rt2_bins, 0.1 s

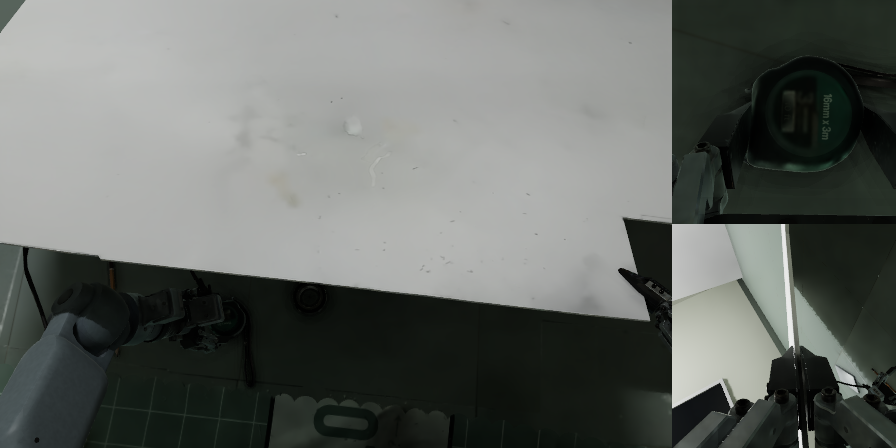R 264 -309 393, 76 56 -33, -44 9 -89, 4. L 310 221 16, 7 -50 -87, -99 -14 0, 63. Camera 138 49 1199, 26 -2 -96, -9 -100 0

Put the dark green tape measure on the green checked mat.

0 128 128 128 128 128 128 255 128 128 128 128 127 128 200
